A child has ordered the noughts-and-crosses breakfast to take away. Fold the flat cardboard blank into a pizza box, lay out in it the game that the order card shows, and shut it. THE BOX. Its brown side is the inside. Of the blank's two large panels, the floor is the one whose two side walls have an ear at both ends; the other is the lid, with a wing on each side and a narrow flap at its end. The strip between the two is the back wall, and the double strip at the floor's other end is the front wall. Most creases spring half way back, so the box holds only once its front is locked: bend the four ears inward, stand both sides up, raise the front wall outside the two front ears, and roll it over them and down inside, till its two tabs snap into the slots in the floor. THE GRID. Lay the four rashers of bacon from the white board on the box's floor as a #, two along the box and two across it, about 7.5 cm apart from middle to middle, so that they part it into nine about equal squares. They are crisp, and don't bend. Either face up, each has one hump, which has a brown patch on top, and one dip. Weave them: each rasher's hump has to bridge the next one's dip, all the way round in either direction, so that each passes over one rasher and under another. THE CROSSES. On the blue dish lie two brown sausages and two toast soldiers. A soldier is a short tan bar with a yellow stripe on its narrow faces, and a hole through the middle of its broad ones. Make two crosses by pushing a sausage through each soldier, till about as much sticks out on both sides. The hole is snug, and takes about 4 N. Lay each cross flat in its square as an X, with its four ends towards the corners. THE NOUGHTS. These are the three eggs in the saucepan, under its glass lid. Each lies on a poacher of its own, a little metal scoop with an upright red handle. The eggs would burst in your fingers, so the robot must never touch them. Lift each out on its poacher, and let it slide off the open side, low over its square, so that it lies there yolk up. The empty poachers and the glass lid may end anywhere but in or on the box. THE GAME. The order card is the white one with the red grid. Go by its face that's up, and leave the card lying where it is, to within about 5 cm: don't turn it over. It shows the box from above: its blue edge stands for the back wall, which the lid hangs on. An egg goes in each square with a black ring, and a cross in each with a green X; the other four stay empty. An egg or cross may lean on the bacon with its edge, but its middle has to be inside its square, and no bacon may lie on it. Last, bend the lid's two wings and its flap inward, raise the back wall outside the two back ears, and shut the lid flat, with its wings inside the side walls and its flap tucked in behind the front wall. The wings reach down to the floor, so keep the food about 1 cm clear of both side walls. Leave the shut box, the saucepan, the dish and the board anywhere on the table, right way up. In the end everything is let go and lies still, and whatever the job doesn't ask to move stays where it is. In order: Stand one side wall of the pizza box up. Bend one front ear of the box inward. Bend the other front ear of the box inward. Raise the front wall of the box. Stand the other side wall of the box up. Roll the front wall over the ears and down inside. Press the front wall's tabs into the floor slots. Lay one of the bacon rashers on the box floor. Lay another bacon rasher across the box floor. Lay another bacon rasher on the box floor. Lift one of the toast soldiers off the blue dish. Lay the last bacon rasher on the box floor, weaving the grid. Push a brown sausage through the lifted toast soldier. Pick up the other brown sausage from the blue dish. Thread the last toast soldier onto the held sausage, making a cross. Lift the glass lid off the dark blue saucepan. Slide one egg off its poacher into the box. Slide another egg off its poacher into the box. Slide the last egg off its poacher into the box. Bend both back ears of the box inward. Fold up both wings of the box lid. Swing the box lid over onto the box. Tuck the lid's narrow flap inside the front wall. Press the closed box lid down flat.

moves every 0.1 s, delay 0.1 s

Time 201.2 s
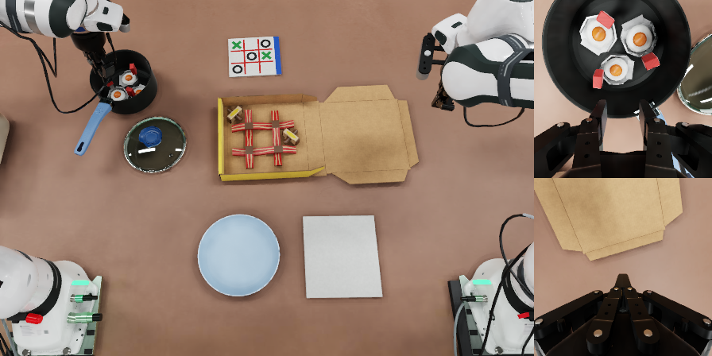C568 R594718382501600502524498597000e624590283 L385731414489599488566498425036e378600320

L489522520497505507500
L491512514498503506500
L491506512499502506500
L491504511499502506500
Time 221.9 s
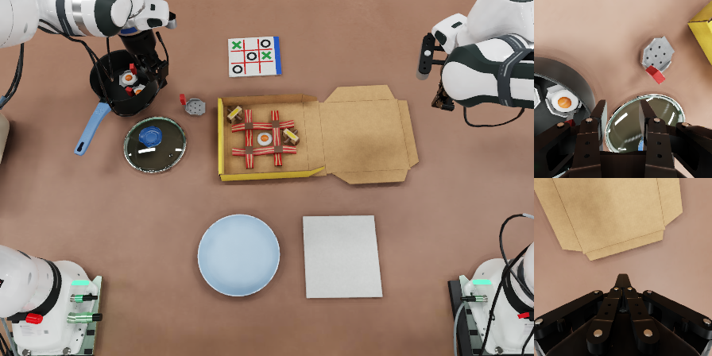C568 R594718382501600502524498597000e624590283 L420734411509598483572481433036e382604325

L465485494509544489500
L465485494510544489500
L465487495511544490500
L465489495511544490500
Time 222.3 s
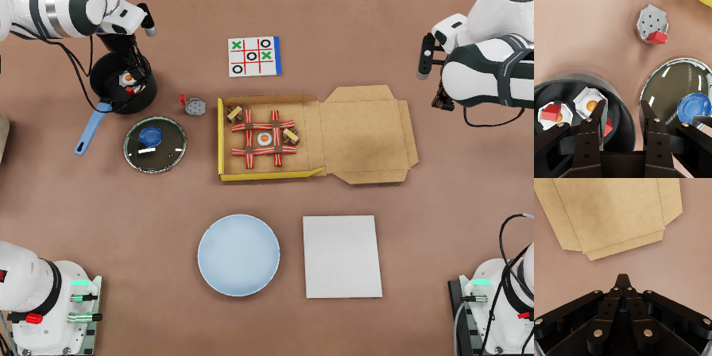C568 R594718382501600502524498597000e624590283 L410732413514598486531482407036e376602323

L469498494512544491500
L473507494512544491500
L483516492510537492500
L491523491509530494500
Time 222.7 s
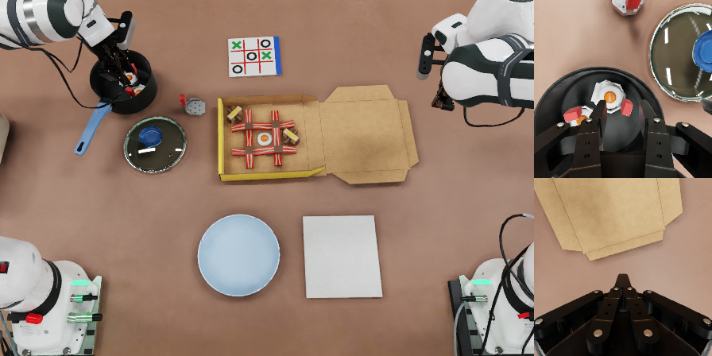C568 R594718382501600502524498597000e624590283 L401733414519598490485493401036e372601322

L497517493505519497500
L500511495503510498500
L501504497501505499500
L500500498501503499500
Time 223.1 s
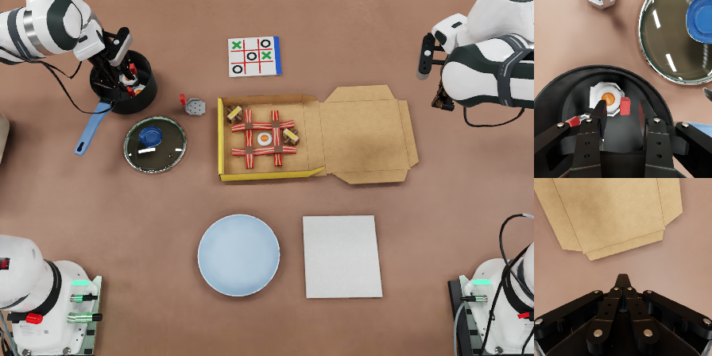C568 R594718382501600502524498597000e624590283 L400738412521597491467499406036e370601323

L499498498
L498498498
L498498498
L498499498
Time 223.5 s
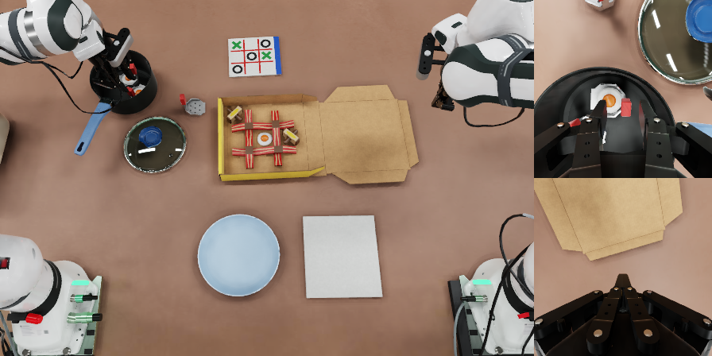C568 R594718382501600502524498597000e624590283 L400738412521597492465500406036e370602323

L499499498
L500499498
L500498498
L500498498
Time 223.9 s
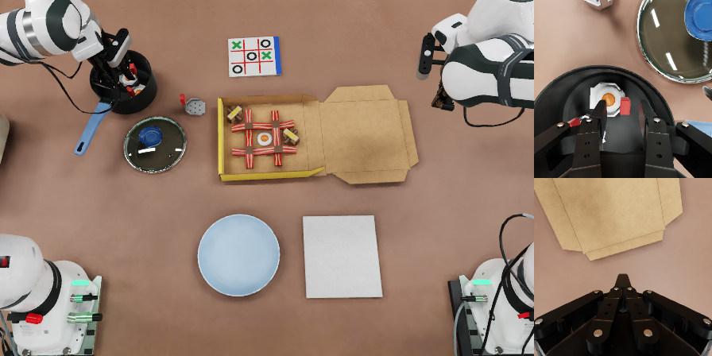C568 R594718382501600502524498597000e624590283 L400738412521597492464500407036e370602323

L500498499
L500498499
L500498499
L500498499
L500498499
L500498499
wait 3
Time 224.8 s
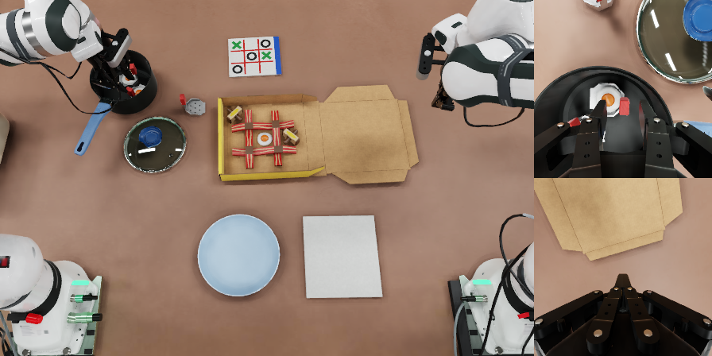C568 R594718382501600502524498597000e624590283 L400738412521597492464500407036e370601323

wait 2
L500510500
L500519500
L500522501
L501524502
L502522504
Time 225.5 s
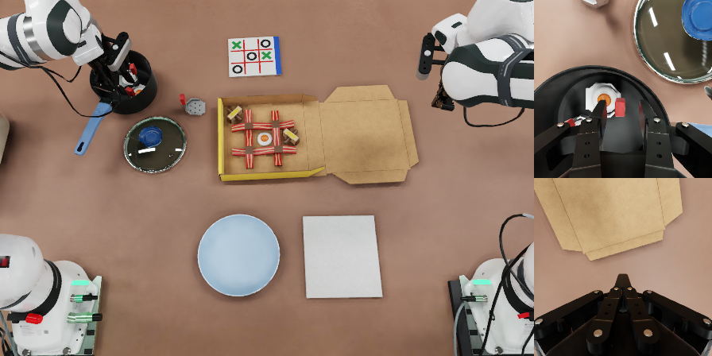C568 R594718382501600502524498597000e624590283 L399740411521597492465500406036e370601323

L502520506
L502516506
L503514506
L503511507
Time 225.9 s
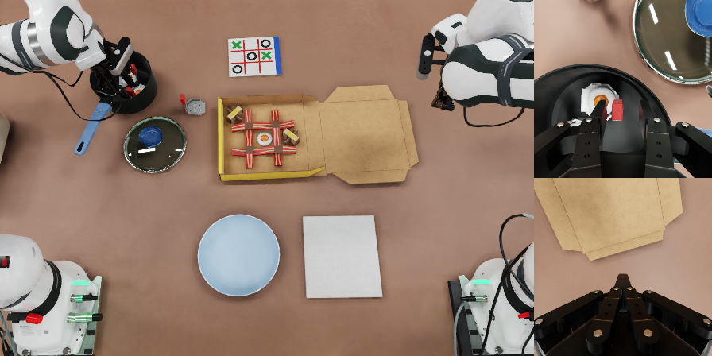C568 R594718382501600502524498597000e624590283 L399743410521597492465500406036e370602325

L503510507
L503509507
L503509507
L503508506
L502506506
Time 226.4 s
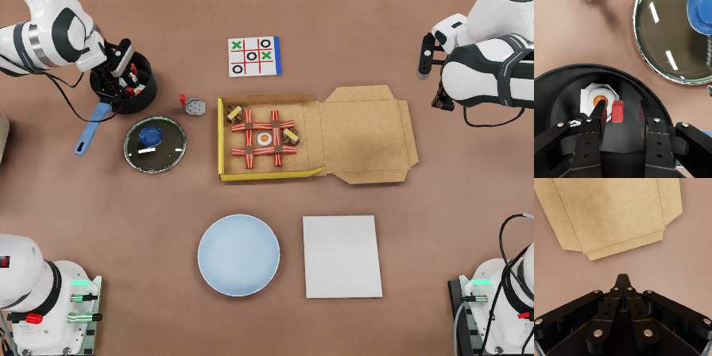C568 R594718382501600502524498597000e624590283 L399745410521597492465500406036e370603326

L502503506
L501500505
L501499503
L500498500500500500464
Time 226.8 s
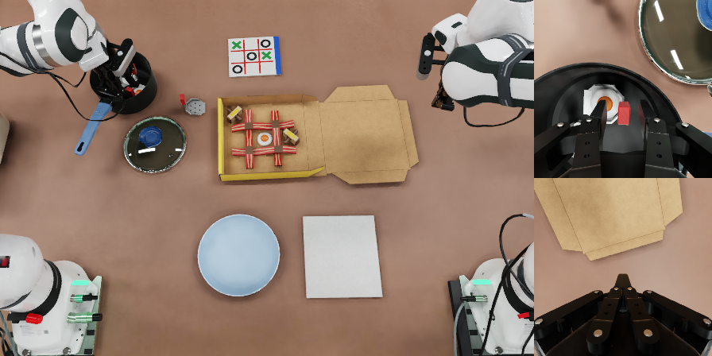C568 R594718382501600502524498597000e624590283 L400746412521597492465500406036e370605328

L500498498500500500464
L500499497499500500465
L500499497499500500480
L500499497499500500488
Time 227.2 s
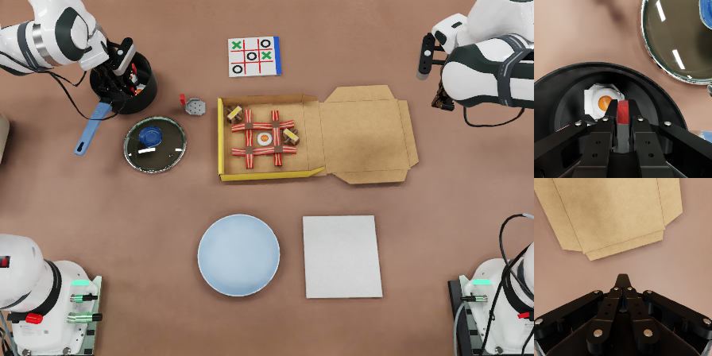C568 R594718382501600502524498597000e624590283 L400746412522597492465500406013e370605328

L500499497499500500488
L500499497499500500488
L500499497
L500499498
L499499498
L499499499
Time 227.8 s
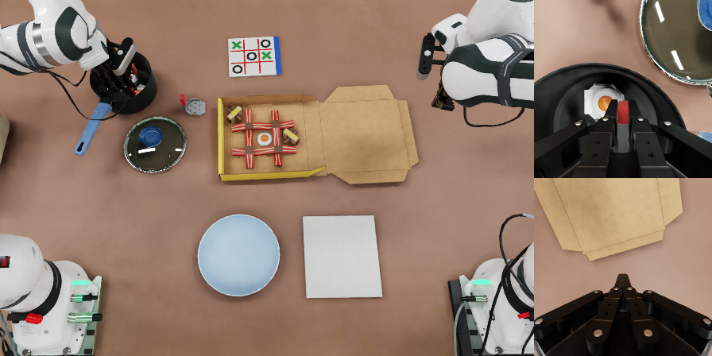C568 R594718382501600502524498597000e624590283 L400746412522597491465500407013e370605328

L499493499
L499488499
L499478500
L499468501
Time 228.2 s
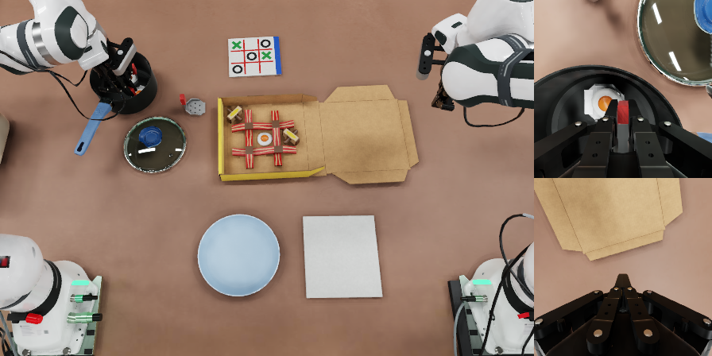C568 R594718382501600502524498597000e624590283 L400745411522597490464498407013e370604327

L498452502
L498441501
L502429500502494502490
L505422499502490503490
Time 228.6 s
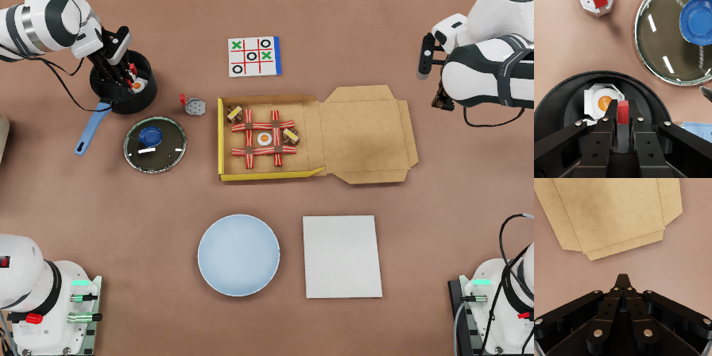C568 R594718382501600502524498597000e624590283 L401734412522597490463498407013e370601322

L529441494502482504490
L551463491501477505490
L569488487501474505490
L575505485501472505490
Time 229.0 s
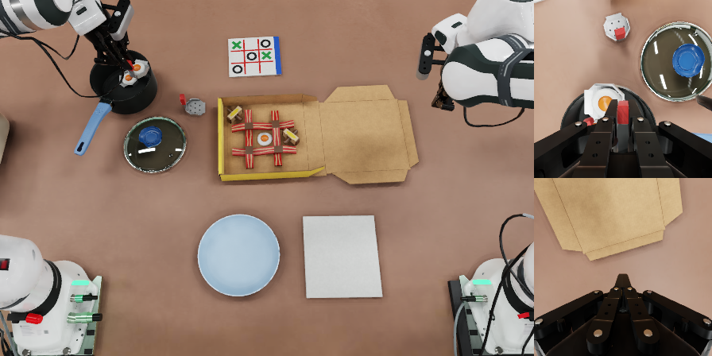C568 R594718382501600502524498597000e624590283 L411716411522597493479498402013e372595311

L573512487502472505490
L568513490502472506490
L567513494503472505490
L568513498503471505490
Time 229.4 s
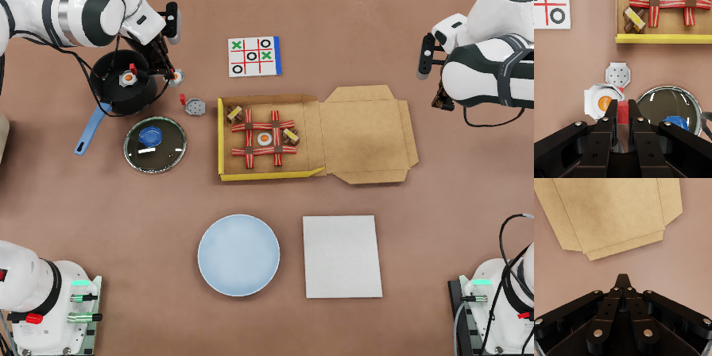C568 R594718382501600502524498597000e624590283 L437717404520598497508496400013e378595310

L571513500503471504490
L575512502503472503490
L578511505504472502490
L579512506504472501490
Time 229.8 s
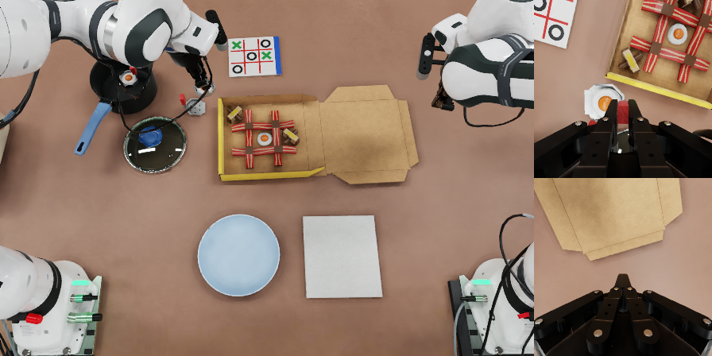C568 R594718382501600502524498597000e624590283 L459719398516599503537497407013e385598312

L579512507505472501490
L580512508505472500490
L581512509505472500490
L582512509505472499490
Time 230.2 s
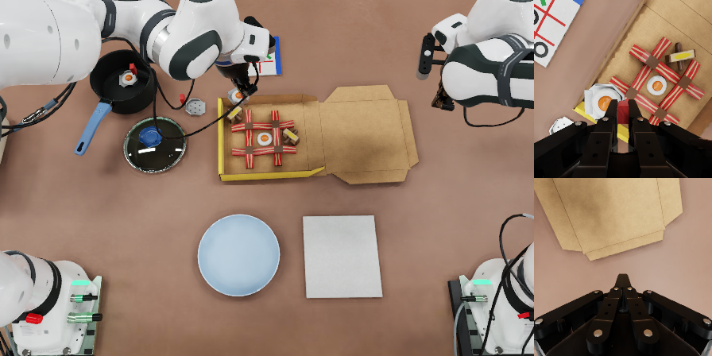C568 R594718382501600502524498597000e624590283 L486722394513599509564498424013e398604316

L581512508505472499490
L581512508505472500490
L579513509506473500490
L577514510506474499490
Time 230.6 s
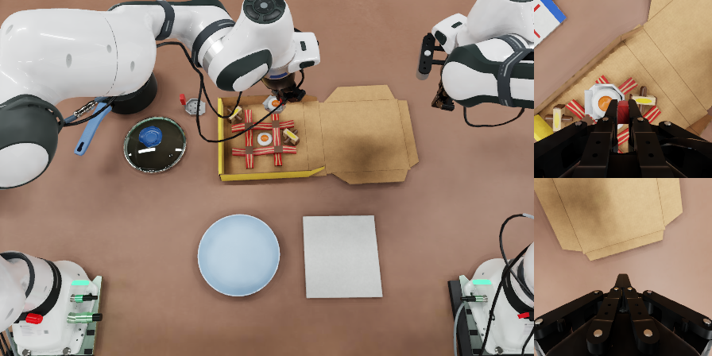C568 R594718382501600502524498597000e624590283 L506724390511599513581498442013e409612318

L560521513506480499490
L542527517506485500490
L522523520505491500490
L510514522505494500490
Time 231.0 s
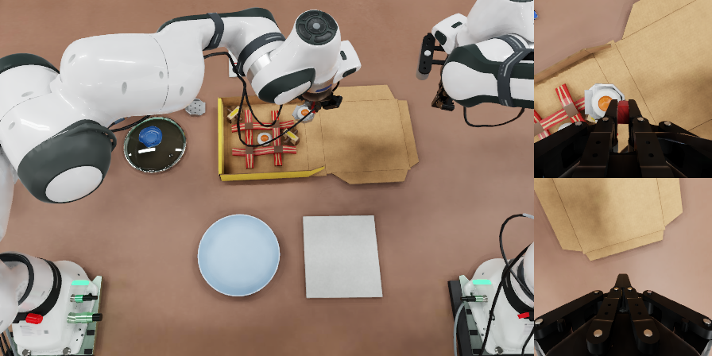C568 R594718382501600502524498597000e624590283 L524729388509598516591498458013e421622318

L503505520505497500490
L502499518505498500490
L502497515505498500490
L502498514504498500490
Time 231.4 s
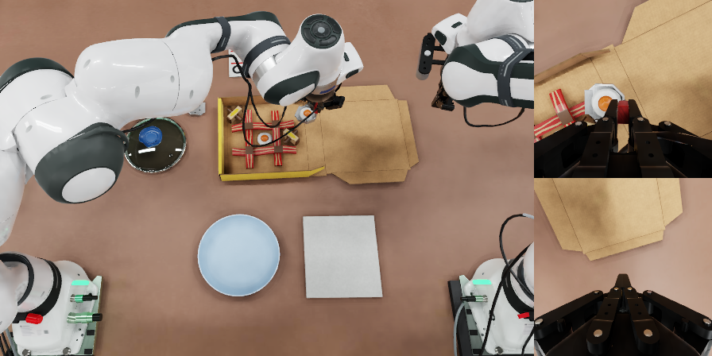C568 R594718382501600502524498597000e624590283 L525732390509598517592499461013e424626319

L501500511503498500490
L501502508
L501504505
L501503502
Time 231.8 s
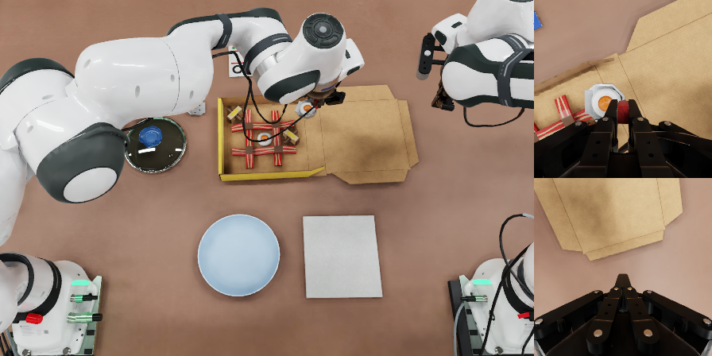C568 R594718382501600502524498597000e624590283 L525731393508598521593500462013e424626319

L501502501
hold
hold
hold
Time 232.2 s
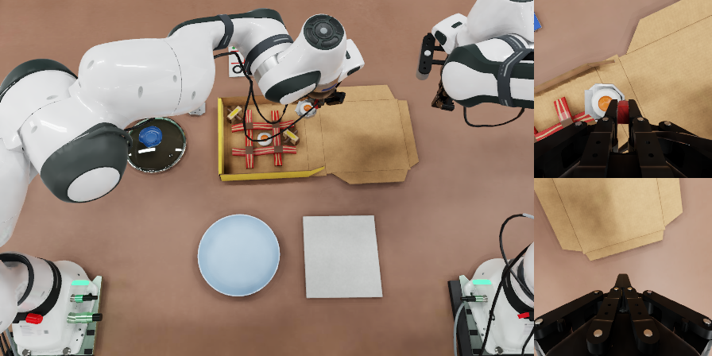C568 R594718382501600502524498597000e624590283 L525732393508598521593500462013e424627320

hold
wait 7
L497506500499501497490
L495512501497501493490
L492517501495501489490
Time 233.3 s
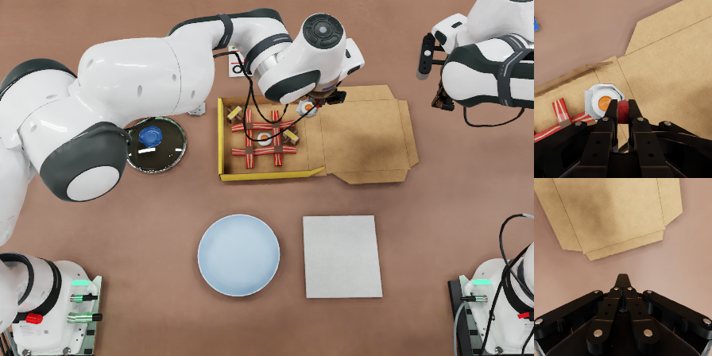C568 R594718382501600502524498597000e624590283 L526732394510597521593498462013e424627321

L488520499493501487490
L486516497492501486490
L485511495492501485490
L486505494492501486490
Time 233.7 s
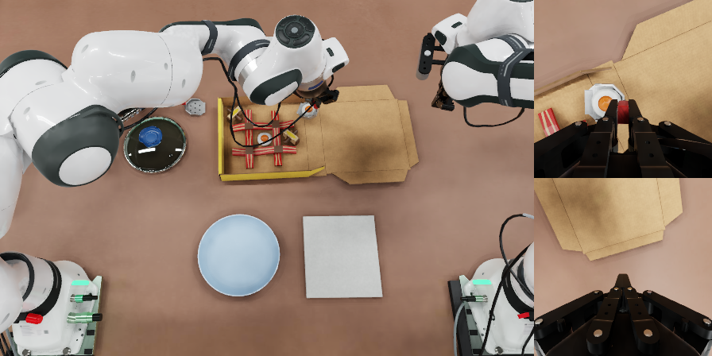C568 R594718382501600502524498597000e624590283 L525738396523596517592484463013e419627326

L485500492492501487490
L485496492493501489490
L486495491494501490490
L487494491495501492490
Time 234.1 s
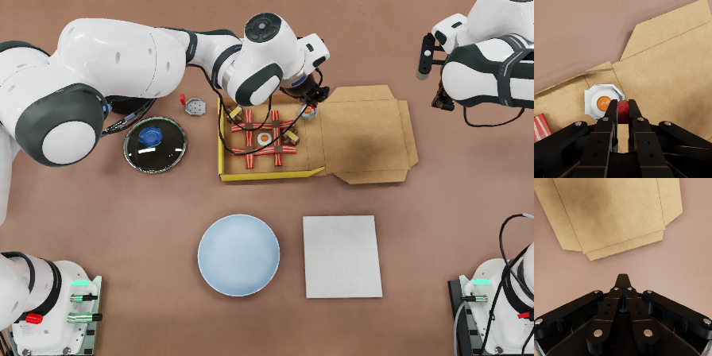C568 R594718382501600502524498597000e624590283 L523739398538592510588468464013e413626331

L487495490496501493490
L488496490496501494490
L488497491496501494490
L487497492496501494490
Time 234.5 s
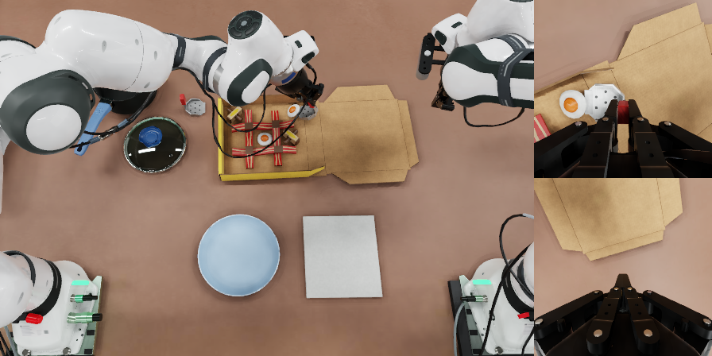C568 R594718382501600502524498597000e624590283 L522738397544590507585461465013e409626334

L487498493496501494490
L488499493497501495490
L490500492497500496490
L493501491498500497490
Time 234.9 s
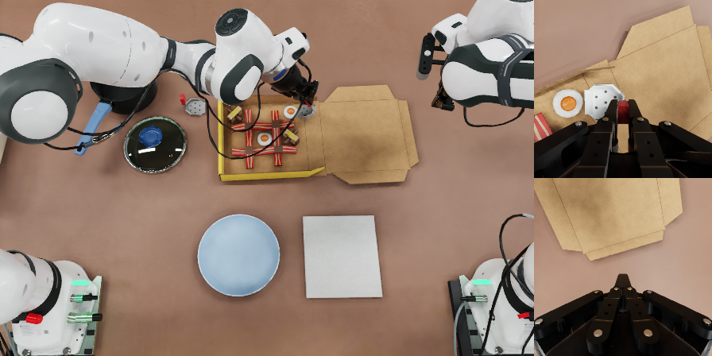C568 R594718382501600502524498597000e624590283 L520737398550587505582455466013e404625337

L495501491
L497498490
L498495491
L501487491500501503490
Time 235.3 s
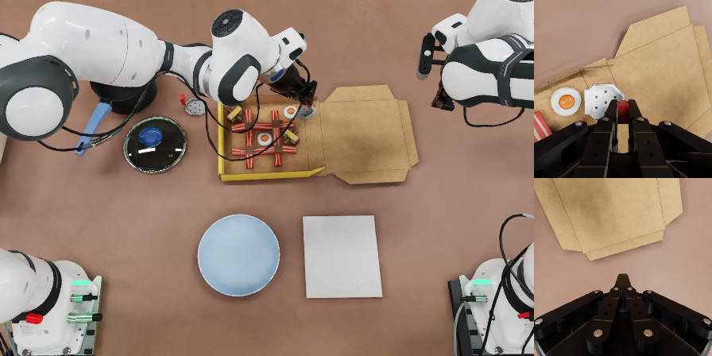C568 R594718382501600502524498597000e624590283 L521737397551586504582453466013e404625337

L503480491502500506490
L492471497502500508490
L481464505503499509490
L455471520504498512490
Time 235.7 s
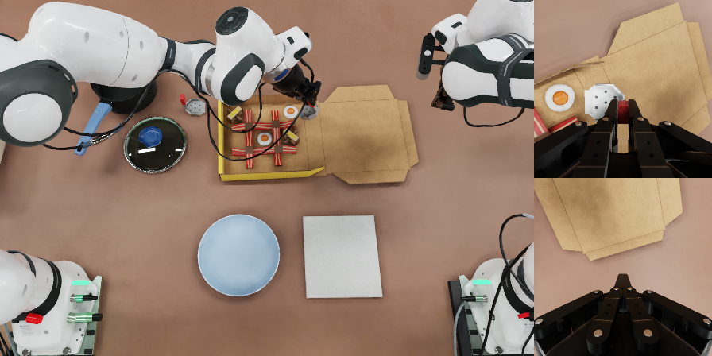C568 R594718382501600502524498597000e624590283 L522731395548587505582456464013e404621334

L432482532505498514490
L415495538505498516490
L408503537505498517490
L407505535505500517490
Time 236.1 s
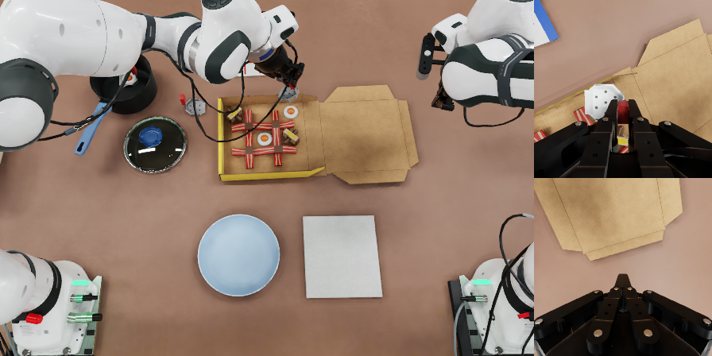C568 R594718382501600502524498597000e624590283 L506726406539592510587467464013e400616331

L409505534505500516490
L411503532505501516490
L411502532505501516490
L416508530505501516490
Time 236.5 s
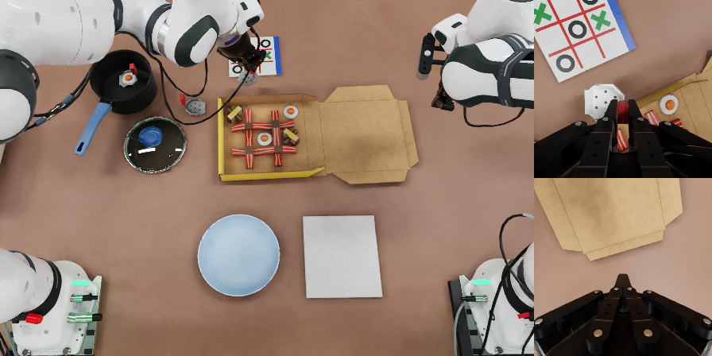C568 R594718382501600502524498597000e624590283 L481729419525596515591482463013e395613330

L422515527505501516490
L445525516503501512490
L467532506502501509490
L486525500501501506490
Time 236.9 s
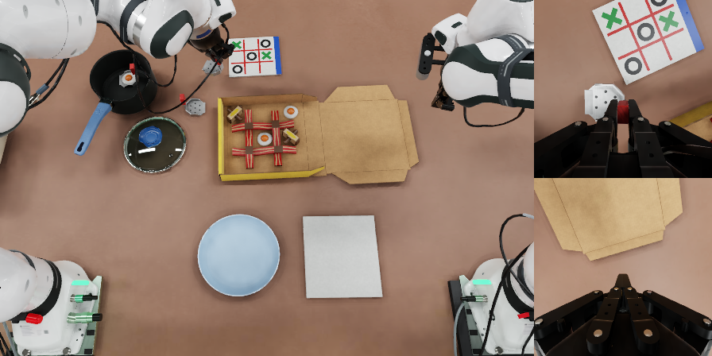C568 R594718382501600502524498597000e624590283 L460734428512597520593496463013e392612331

L496518499501501504490
L499509501
L499503503
L498501504
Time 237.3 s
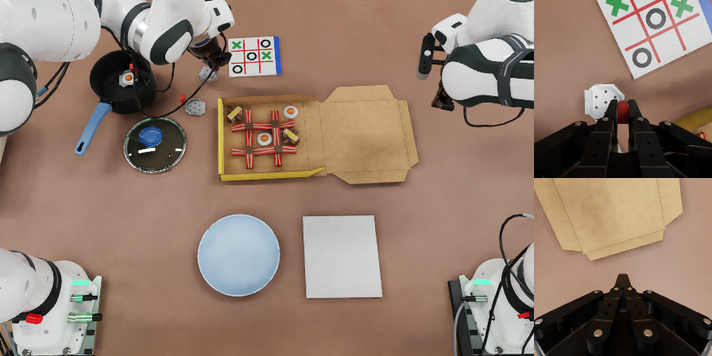C568 R594718382501600502524498597000e624590283 L458739427510598519592498461013e393613332

L497501505
L498501504
L500500503
hold
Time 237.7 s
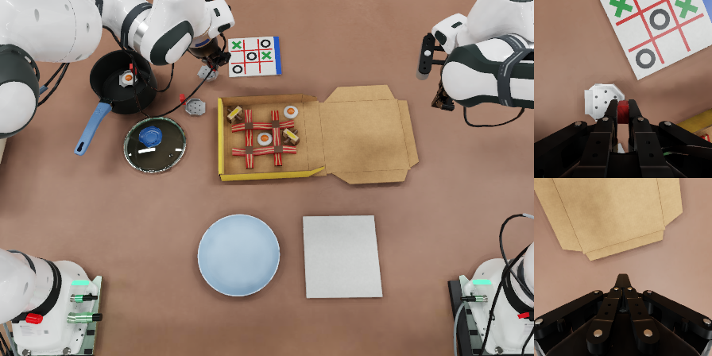C568 R594718382501600502524498597000e624590283 L457739428508598520592500461013e394613332

hold
hold
hold
hold
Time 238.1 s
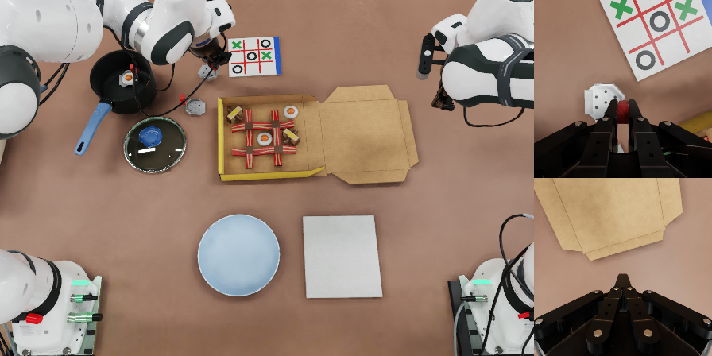C568 R594718382501600502524498597000e624590283 L457739428508597521592500462013e394614332

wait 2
L500510500
L500518500
L500521500
L501520501
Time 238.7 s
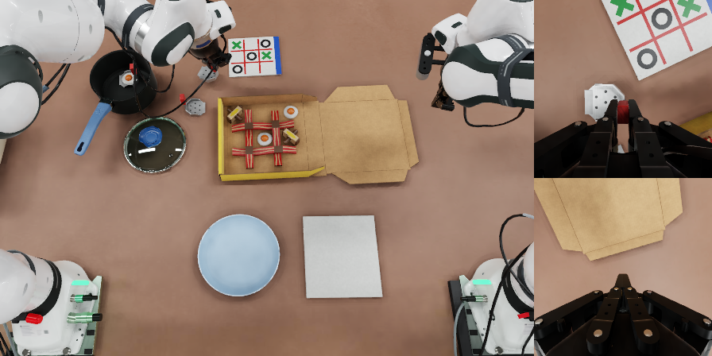C568 R594718382501600502524498597000e624590283 L457741428508598520592501462013e395614333

L502515502
L502510502
L502505502
L502503502
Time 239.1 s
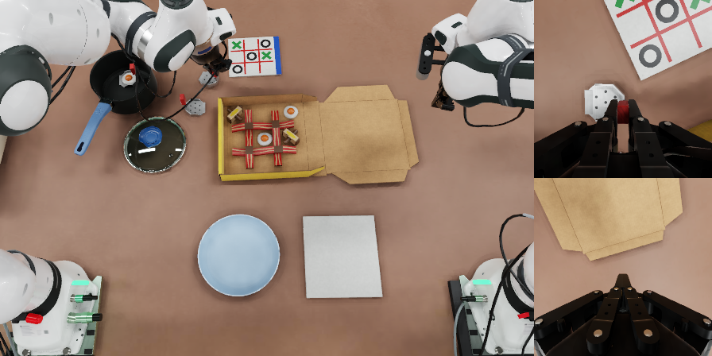C568 R594718382501600502524498597000e624590283 L457746428508598520592500462013e396617335

L502501501
hold
hold
hold
L501499501501500499524
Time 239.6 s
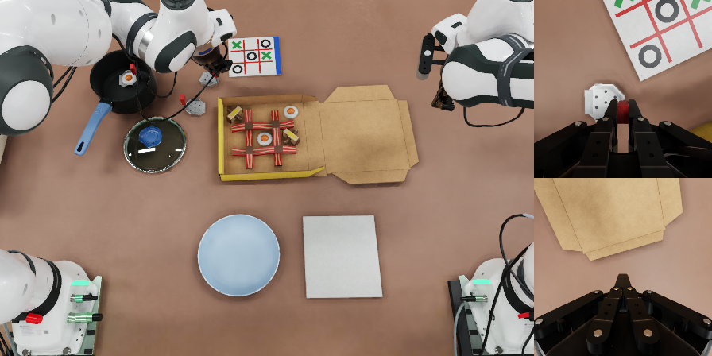C568 R594718382501600502524498597000e624590283 L457747428508598520592501462013e396617335

L500500501501500499524
L500500500500500499524
L499501499500500500514
L499501498
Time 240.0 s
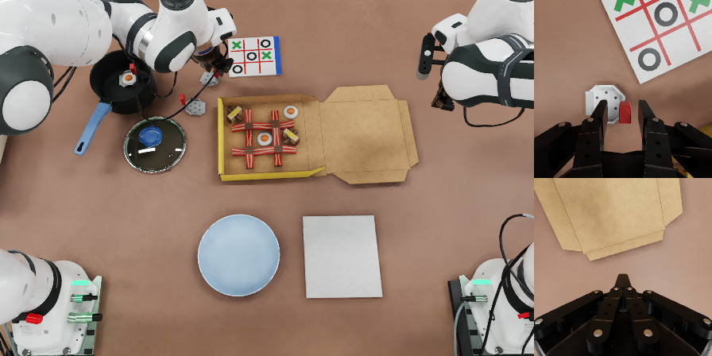C568 R594718382501600502524498597000e624590283 L458746428508597521592500462036e396617335

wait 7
L500494499
L499489499
L499478499
L499468499
L485462499498497500500
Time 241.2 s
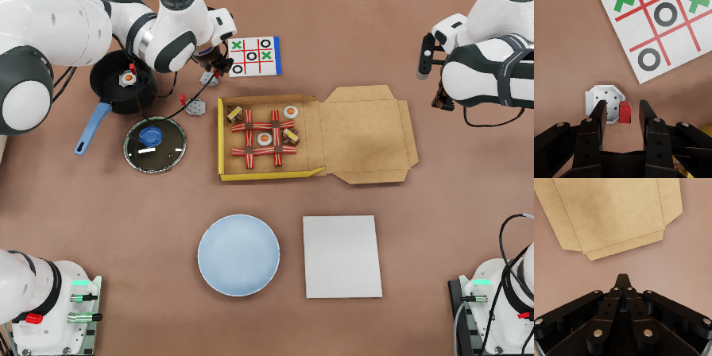C568 R594718382501600502524498597000e624590283 L458745429509597522592500462036e395616334

L470461497496495500500
L447463496493490500500
L430467494491487499500
L419470492490486499500
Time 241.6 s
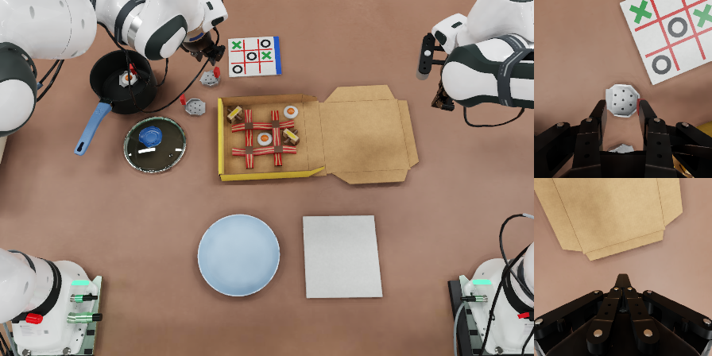C568 R594718382501600502524498597000e624590283 L450737431506598521595501468036e392612332

L417472490489486499500
L418472489489486499500
L422472488490486499500
L424474489490486499500
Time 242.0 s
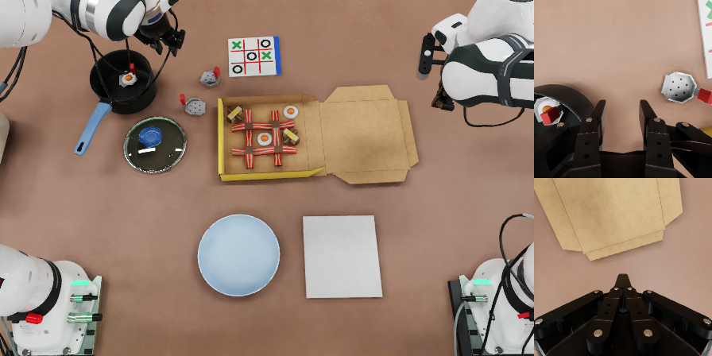C568 R594718382501600502524498597000e624590283 L423730433502599513599500485036e383607329

L425476489490486498500
L444500488491487498500
L463524489491488498500
L486537489493491498500
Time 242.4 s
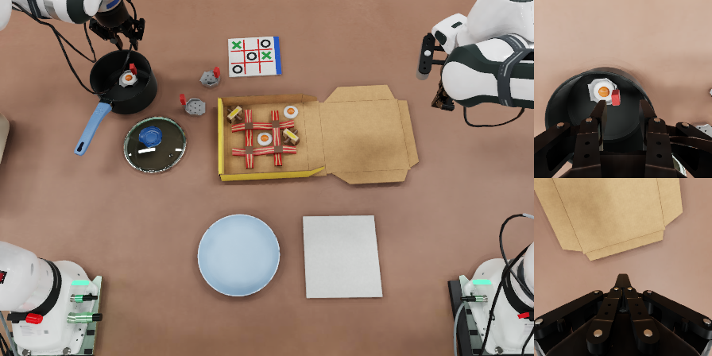C568 R594718382501600502524498597000e624590283 L400727433498600506600502501036e377605327

L502543491494493498500
L509531496496496497500
L509517499498497497500
L508504501499498497500
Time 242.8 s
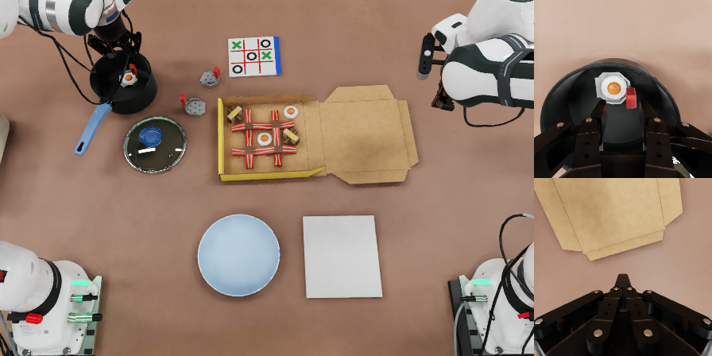C568 R594718382501600502524498597000e624590283 L396738430497600501600503507036e377607331

L508496502499499497500
L508494502499499497500
L508495502499499497500
L507496501
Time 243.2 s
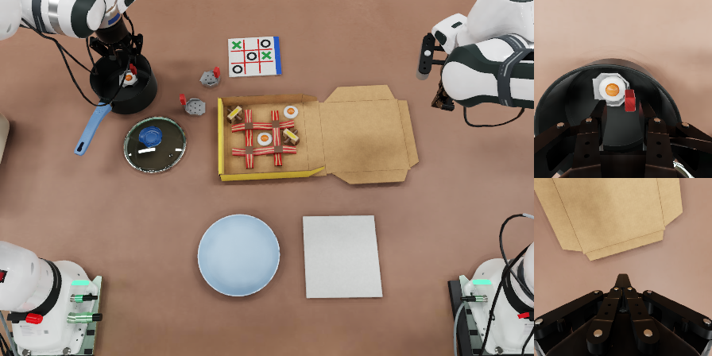C568 R594718382501600502524498597000e624590283 L397739431498600501600502508036e377608332

L505497499
L503499498
L501499498
hold
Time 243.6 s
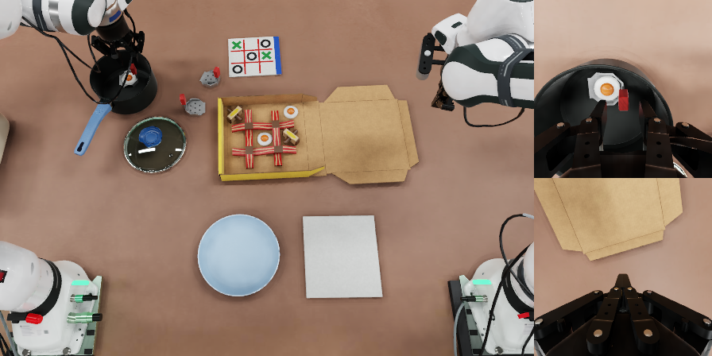C568 R594718382501600502524498597000e624590283 L399738431500600500600500510036e377608332

hold
hold
hold
hold
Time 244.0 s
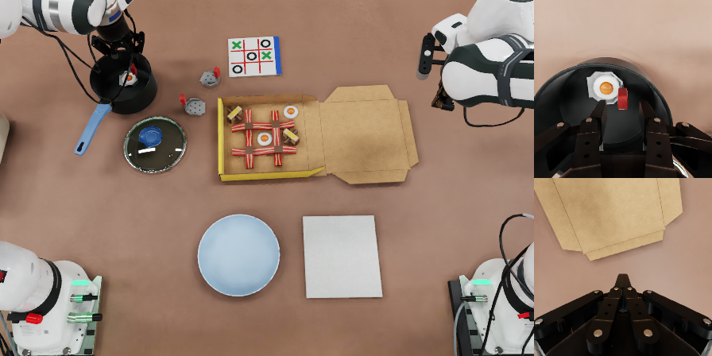C568 R594718382501600502524498597000e624590283 L399738431500600500600500509036e377608332

L499509500
L499518500
L499522500
L499524501
L499521503
